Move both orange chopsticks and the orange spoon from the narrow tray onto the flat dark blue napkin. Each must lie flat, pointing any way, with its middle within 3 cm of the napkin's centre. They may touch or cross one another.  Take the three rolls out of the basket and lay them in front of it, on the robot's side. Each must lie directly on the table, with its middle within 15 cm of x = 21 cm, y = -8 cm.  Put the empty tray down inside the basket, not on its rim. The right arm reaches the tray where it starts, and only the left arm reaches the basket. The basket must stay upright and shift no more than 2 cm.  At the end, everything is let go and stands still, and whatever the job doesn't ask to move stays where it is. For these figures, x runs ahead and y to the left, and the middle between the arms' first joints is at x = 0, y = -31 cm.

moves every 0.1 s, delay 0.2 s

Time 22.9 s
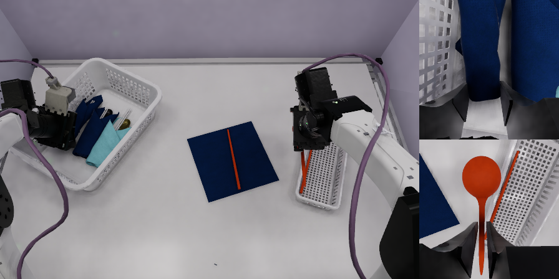C560 R551681348507590543600492500011 L399702363517585550595500469039

R420505510499487499490 L499501495
R430508510500489500490 L499500495
R438511510501491500490 L499498496
R454517507501494500490 L499495496
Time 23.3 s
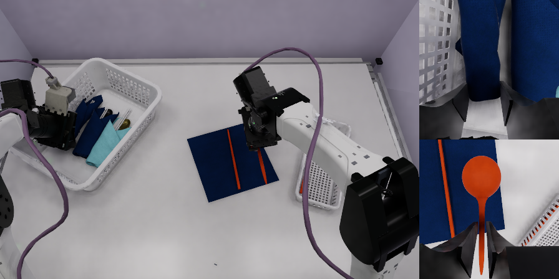C560 R525686351500591540598492518011 L399702363517585551595500469039

R465520506501496500490 L499491497
R477518506 L499489497
R481512510504500502490 L499487498
R485505512506501503490 L499486498
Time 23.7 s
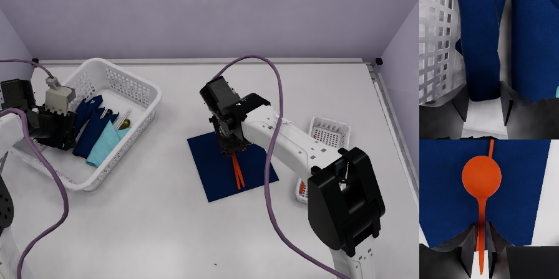C560 R514696350500593536596490526011 L399702363517585550595500469039

R487501511506501503490 L499486498
R489499508505501502490 L499486500
R491501504504501501490 L499486501
R493501502 L499486501
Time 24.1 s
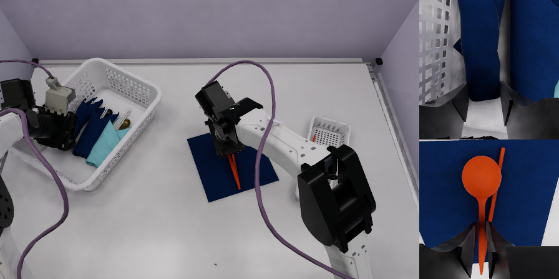C560 R512698353498592539596491526011 L400702362517586549595499469039

R494501501 L498486501
R494500501 L498487502
R495499501 L498488504
R495499501 L499489505
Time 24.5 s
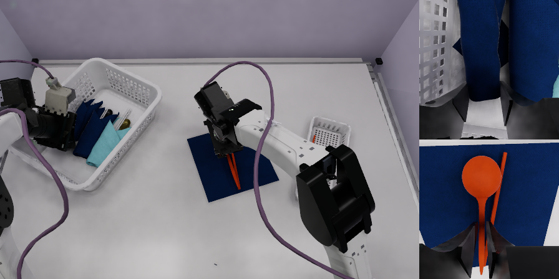C560 R511698353498592540596491526011 L400701361517587547595498469039

R495499501 L499490505503500501490
R495499501 L499491505503500501490
R497499501 L499492505503500500490
R498499501 L499494505
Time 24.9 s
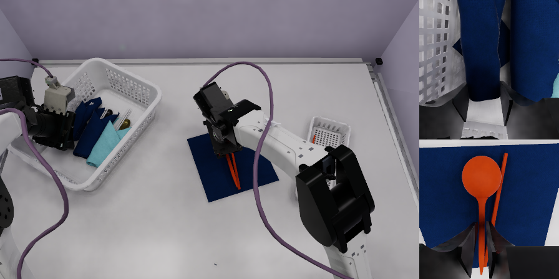C560 R511698353498591541596491526011 L399700361516587547595499470039

L500497503
hold
hold
hold
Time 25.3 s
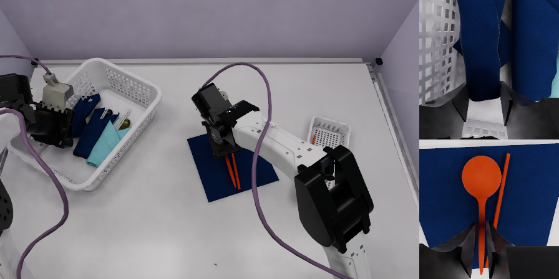C560 R510699353498591541596491525011 L399699362516586548595500470039

hold
hold
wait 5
L501502499
L501502499
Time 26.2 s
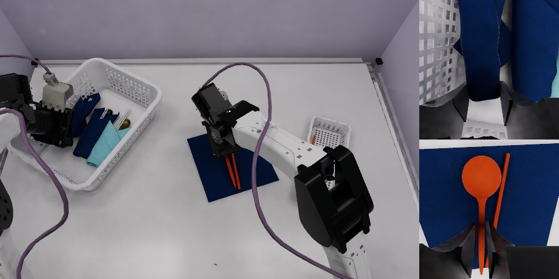C560 R510699353498591541596491525011 L399698363516586549595500470039

L501502499
L501502499
L500502498
R500503501 L500502498
R500506500 L500502498
R500508500 L501502499
R501510500 L501502498
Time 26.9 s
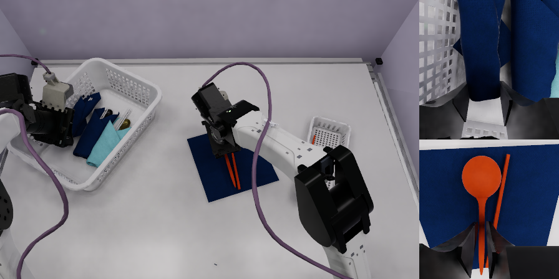C560 R510698353498591542596491525011 L399698363516586549595500469039

R501509499499500500514 L500502499
R502508497499500500509 L500502498
R503507496498500500508
R503506496
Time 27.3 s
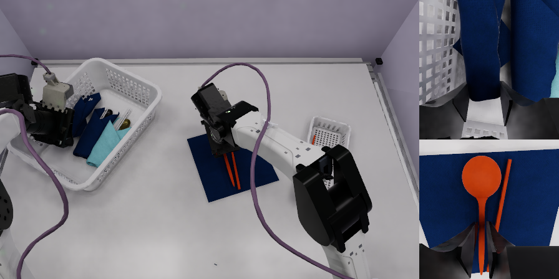C560 R509699354497591542596491525021 L399698363516586549595499469039

R503503495 L501494499
R503500495 L501486499
R504491495 L508469489500497500490
R505482495 L515452481500495500490
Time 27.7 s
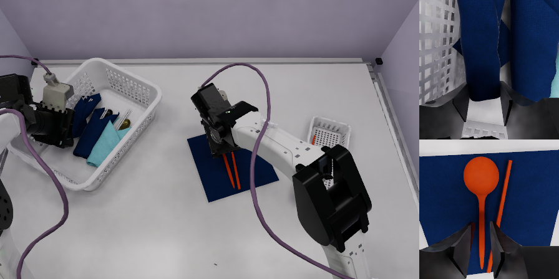C560 R509699354497590543596491525020 L399699362516586549595499469039

R510469493498502500500 L528440463500490501490
R515456493499504501500 L541439447499487501490
R529450491499508503500 L551454432496483500490
R541443490500512505500 L552465426495480500490
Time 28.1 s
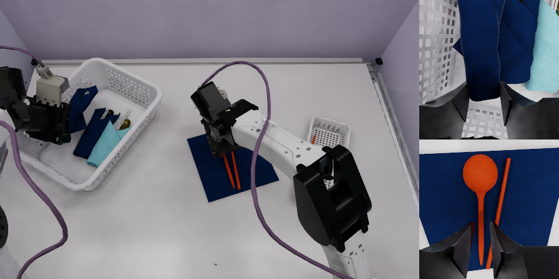C560 R510697353498591541596490525020 L406682355514583553596501474039

R556446491501517507500 L549477425494476500490
R564458487500519508500 L546482424493474501490
R567477482498520508500 L545486425493473501490
R565490481497519508500 L543488424494471502490
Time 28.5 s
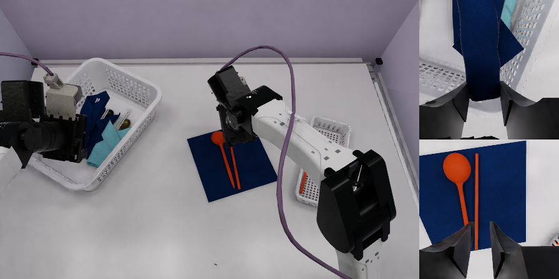C560 R523683354500590544599495511020 L426668333509583555599499485039

R560496483498518508500 L541496422494470503490
R556495488500517509500 L539502421494468504490
R550493491502516510500 L535516423494467505490
R546493493504515510500 L531526427495465506490
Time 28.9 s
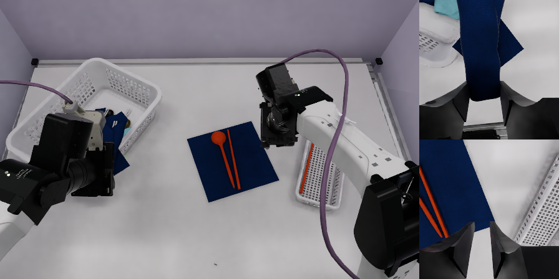C560 R545683349505592539600498491020 L448662309505584555600495499039

R540495494504514509500 L522544437497466508490
R535497494503512508500 L516556449500467509490
R529500495503510508500 L506565469503471509490
R526502495503509507500 L501564483505476508490
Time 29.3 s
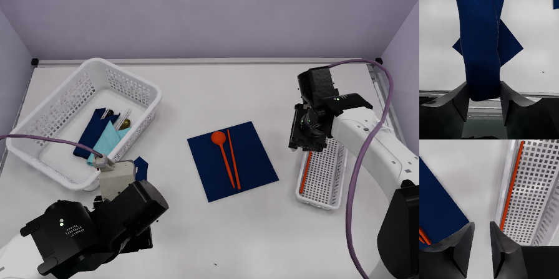C560 R560684348507592539597504474020 L463672285496588547599496517039

R521503495503507506500 L499555498508482505490
R516503496504506505500 L501547506509487503490
R509502498504504505500 L501536509509492502490
R505502498504503504500 L500529510508495503490
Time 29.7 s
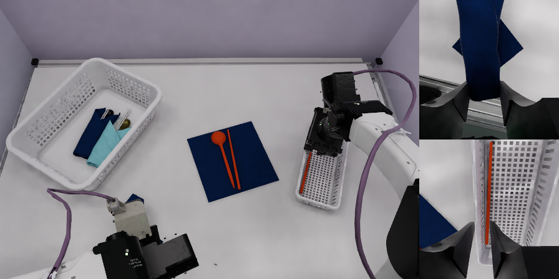C560 R569688347507592538594507465020 L464693277483589542594502534039

R502500499504502504500 L498520511508497504490
R500499499503501504500 L496515510507498505490
R500499498503501503500 L493511509507499506490
R500498498503501503500 L491508508506499507490
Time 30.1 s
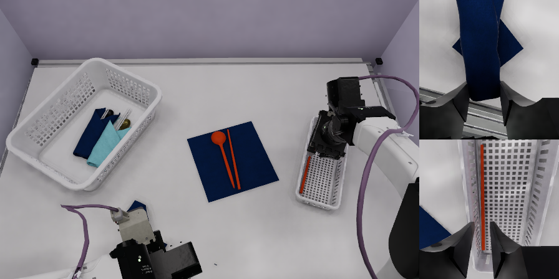C560 R570690347506592539593509464020 L466698277485589543593498537039

R500498496502501503500 L489506508506499508490
R499497496501501503500 L489505507506499509490
R500495496502501503500 L487505507505500509490
R500495496502501502500 L486504506505500510490
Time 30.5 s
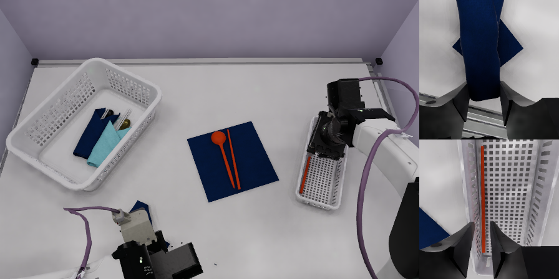C560 R570690347506591540593510464020 L467699278486589544593495538039

R500495496 L486504506505500510490
R500495497 L487503505504500509490
R499494499 L490501505504500506490
R499496500 L493499503503500504490
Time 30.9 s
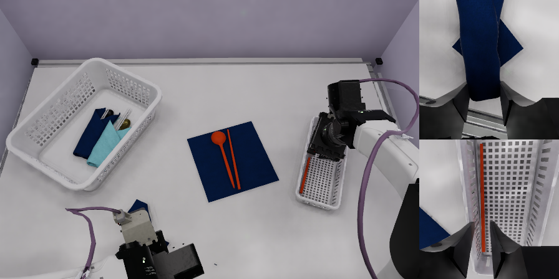C560 R570690346505591541593511464020 L466701279483587546593499537038

L495499502502500503490
R500502499 L497499500
R500502499
hold
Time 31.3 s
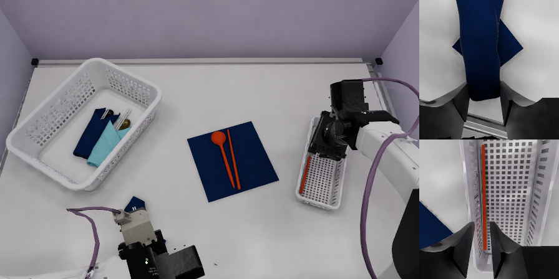C560 R569689346505591542592512463020 L464701280480585549593501537038

hold
hold
hold
hold
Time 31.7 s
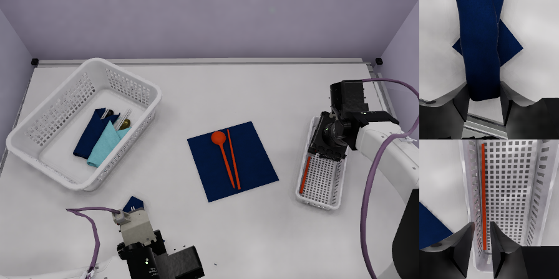C560 R569689346505591542592512463020 L464701280479585549593501537038

L501501500
L501501500499500499518
L501500500499500499518
L501500500499500499518
hold
R499506505501500500500 L501494500
R498511510503500500500 L501487500
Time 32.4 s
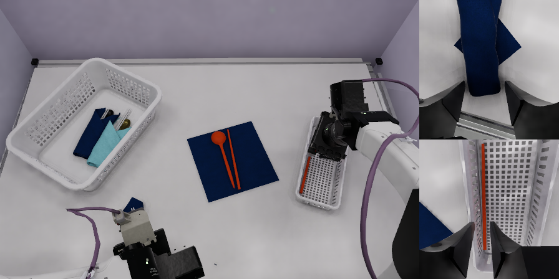C560 R569689346505591542592512463020 L464701280479585549593501537055

R497520509 L499469505499501499511
R496529506 L498451511499502498511
R497532502 L489436528499506498508
R497531500497500500500 L477432540498511500500
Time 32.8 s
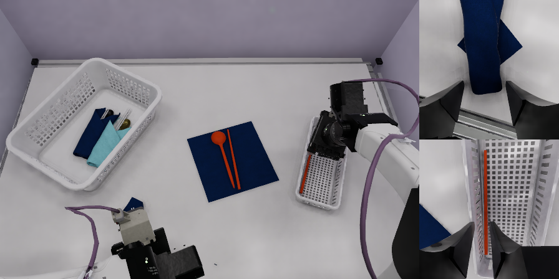C560 R569691348505589545592514464020 L464695281479585549593501538066

R498523500 L464443553496516503500
R497518501 L460453560495522504500
R497516499498500500500 L461467566495528504500
R497515497497500500500 L467474572496532501500
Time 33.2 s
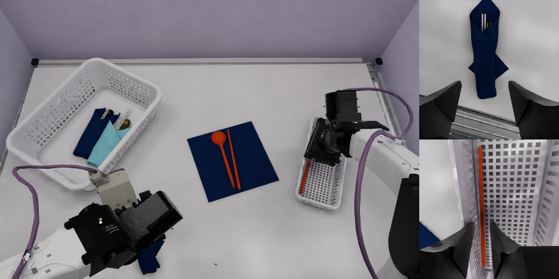C560 R569698347505590544592513463020 L454677297481585549593500537066

R497513497497500500500 L473480579498534499500
R497512497497500500500 L477485585499535497500
R497510498 L477488588501535496500
R497510498 L476489590503535495500
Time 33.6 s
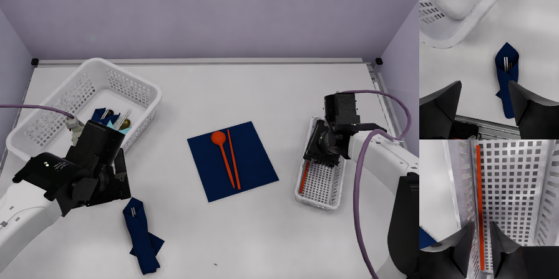C560 R569699347505590543592513463020 L438672318486589543598505520066

R497510498 L475492590505534495500
R497510498 L474496590506533495500
R498508498 L477504582506530496500
R498505499 L479510575505527496500
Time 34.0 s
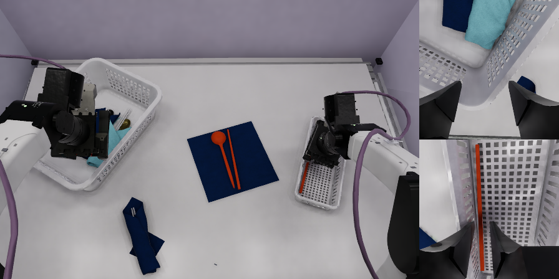C560 R569701347505591542592513463020 L424674347500591541600503494066

L486517558504523496500
L490521547504520496500
L496522531504515496500
L499519524505512496500
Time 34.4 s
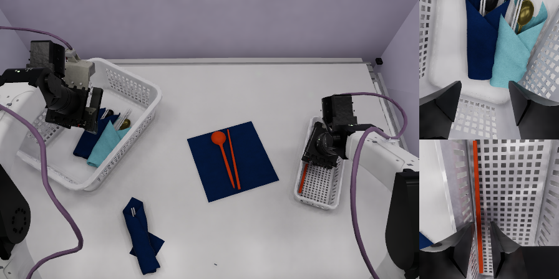C560 R569701347505591542592512463020 L417681363507592539598502479066

L503511520507509496500
L504505520509507496500
L504502517509505497500
L504503514507504497500
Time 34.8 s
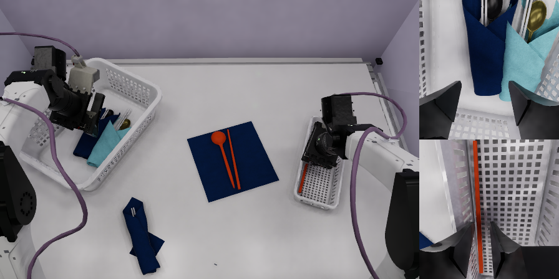C560 R569701347505591542592512463020 L416688365510592537596501472066

L504501512506503496500
L504498512506503496500
L504498511505503496500
L504499510505503496500
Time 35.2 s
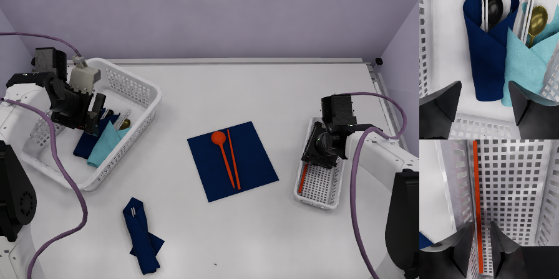C560 R569701347505591542592512463020 L416689366510591539596501471066

L504499510505503496500
L504499509504502497500
L503500506503502498500
L502501503
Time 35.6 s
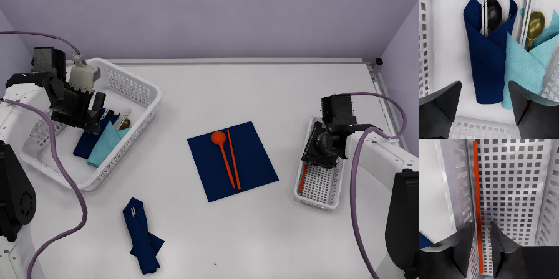C560 R569701347505591542592512463020 L416689368513590542595500470066

hold
hold
hold
hold
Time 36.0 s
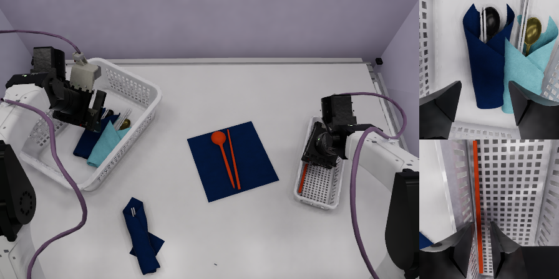C560 R569701347505591542592512463020 L417689369515589543595499468066

hold
L497505502501499501500
L494510505504498501500
L494520504503498501500
L494526503503498501500
L496522503502498501500
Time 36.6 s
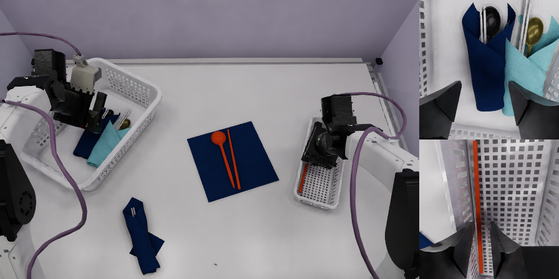C560 R569701347505591542592512463020 L416693368515589543595499469066

L498520502
L498514502501499501500
L498511501
L498507502500499500500
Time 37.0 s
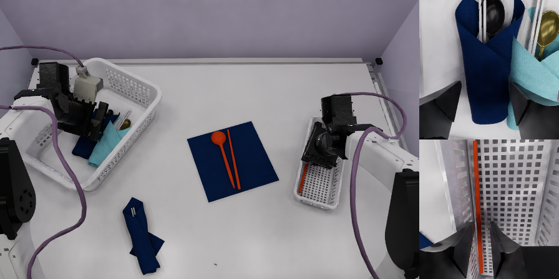C560 R569701347505591542592512463020 L416701367515589543595499469066

L498506500
L498503500
hold
hold
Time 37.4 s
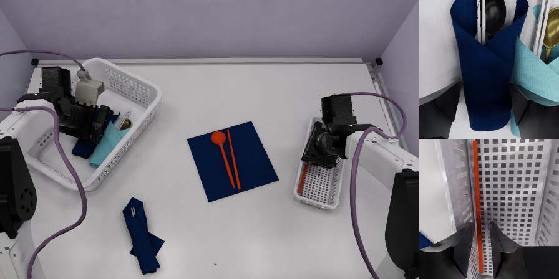C560 R569701347505591542592512463020 L416702367514589543595499469066

hold
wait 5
R500500499
R500500499500500500480 L500501499499499500460
R500500499500500500480 L500501499499499500460
